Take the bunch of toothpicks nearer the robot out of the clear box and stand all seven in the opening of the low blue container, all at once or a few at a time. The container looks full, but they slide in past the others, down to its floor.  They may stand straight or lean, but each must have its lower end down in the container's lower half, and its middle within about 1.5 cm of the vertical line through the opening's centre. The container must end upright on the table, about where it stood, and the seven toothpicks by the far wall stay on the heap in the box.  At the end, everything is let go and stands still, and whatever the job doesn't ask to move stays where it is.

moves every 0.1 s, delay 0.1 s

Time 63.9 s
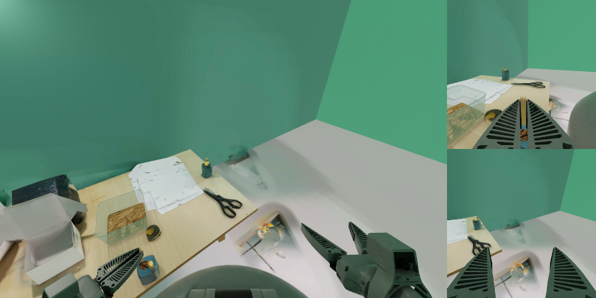C533 R571612329500538593600497501119e553560168 L436646329555519582583499445011e386563217 E500533

hold
hold
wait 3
L500506499
L500511500
L498514501
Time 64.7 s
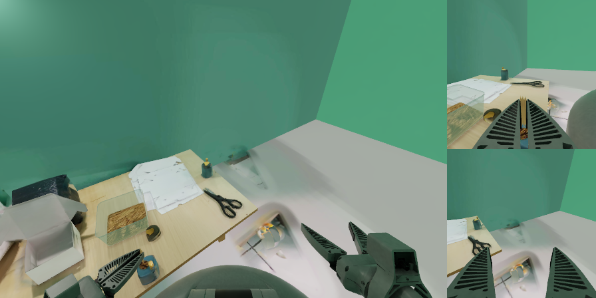C533 R571612329500538593600497501119e553560168 L436648328555519581583499444011e387564218 E500533

L497514501
L498508502
L498507502
L499510499
L498510500
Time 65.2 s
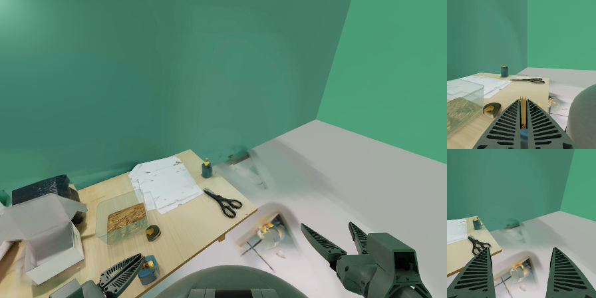C533 R571612329500538593600497501119e553560168 L436654328555519581583499444011e389569218 E500533

L499505501
L499504501
L500505499
L499505500
L499505500
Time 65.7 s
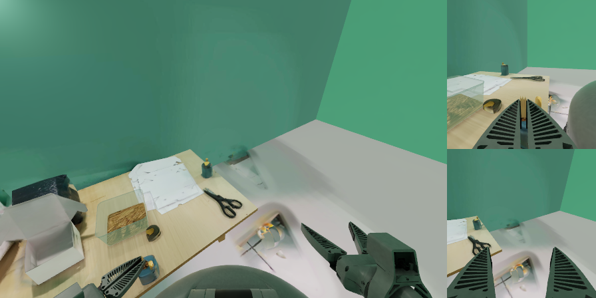C533 R571612329500538593600497501119e553560168 L435657327555519581583499444011e391573219 E500533

L499505500
L499504500
L499502500
hold
hold
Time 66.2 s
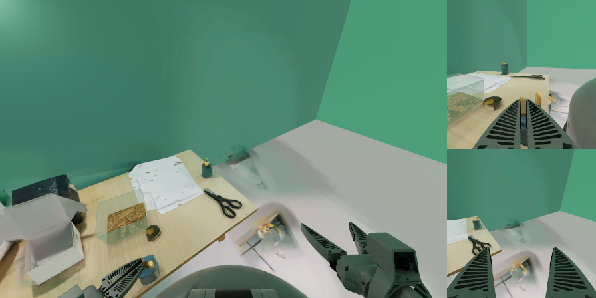C533 R571612329500538593600497501119e553560168 L435659327555519581583499444011e392575219 E500533

hold
L500500500501500500504
hold
hold
hold
hold
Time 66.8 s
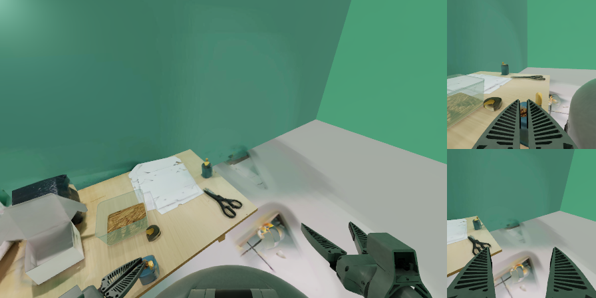C533 R571612329500538593600497501119e553560168 L435659327555518582583500444013e392575219 E500533

hold
L500500500500500500509
L500500500500500500509
L500500500500500500505
hold
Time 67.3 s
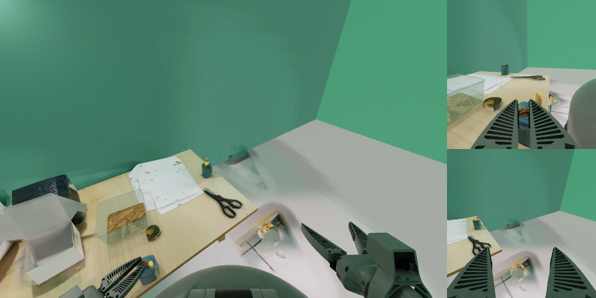C533 R571612329500538593600497501119e553560168 L435659327555518582583500444021e392575219 E500533

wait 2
L497495495
L493489489
L486484480499499500510
L482482473499499500510
L485488475499500500529
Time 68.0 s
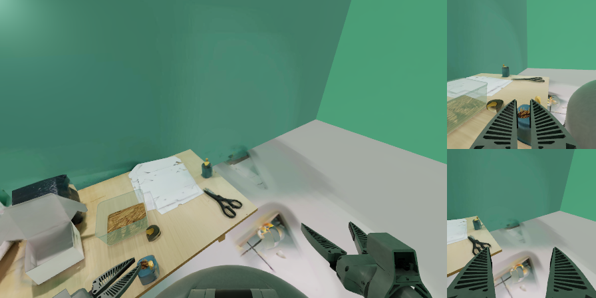C533 R571612329500538593600497501119e553560168 L431653323555518582583500444027e390570217 E500533

L491494482499500499525
L492495489499500499513
L492496492
L493497493
L495498495
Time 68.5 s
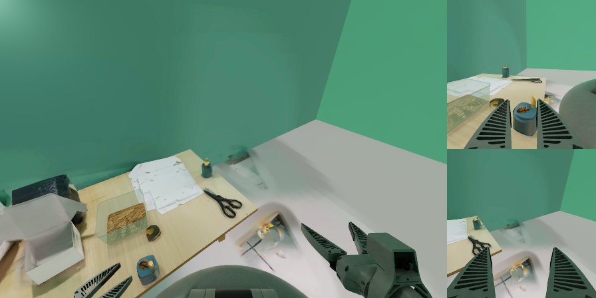C533 R571612329500538593600497501119e553560168 L428650315556518581583499444053e388565214 E500533

L495498496
L495497496
L495497496
L495497496
L496498498
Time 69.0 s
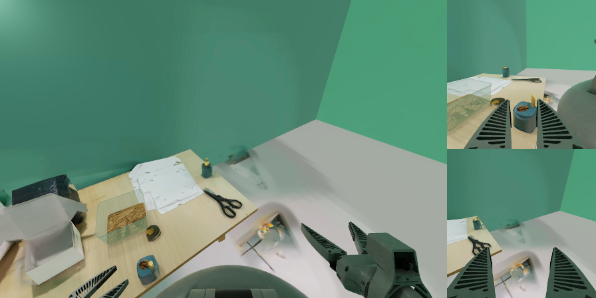C533 R571612329500538593600497501119e553560168 L426648313556518581583499444053e388564213 E500533

L497499499
L497499500
L498499501
L498500501
L498500501
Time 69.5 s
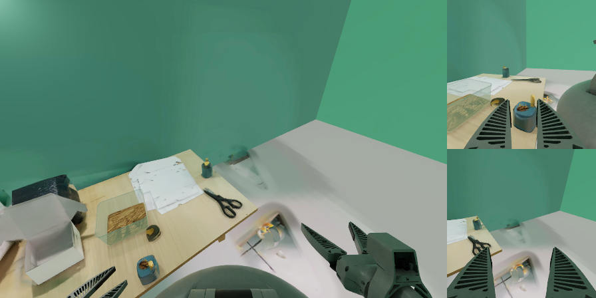C533 R571612329500538593600497501119e553560168 L426648313556518581582499443053e388563213 E500533

L497500501
L497500501
L498500501
L498499501
L498499501
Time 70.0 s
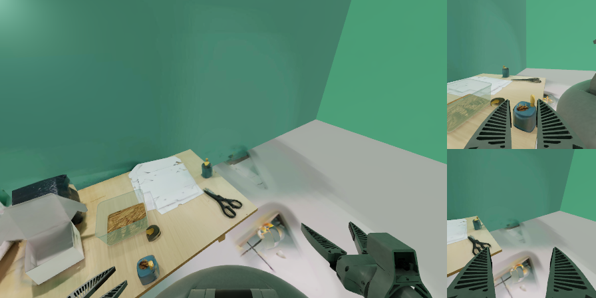C533 R571612329500538593600497501119e553560168 L426648313556518581582499443053e388563213 E500533

L497500501
L497500501
L497500501
L498499501
L498499501
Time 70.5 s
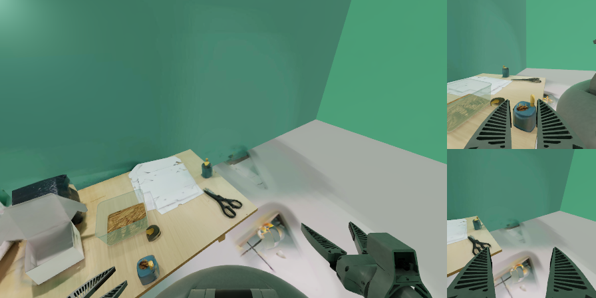C533 R571612329500538593600497501119e553560168 L426648312556518581582499443053e388563213 E500533

L497499501
L497500501
L497500501
L498499501
L498499502
L498499502
L497500501
L497500501
L498500501
L498499502
L498499501
L497500501
L497500501
L498499501
L498499502
L497499502
L497500501
L497500501
L498499501
L498499502
L497499502
done
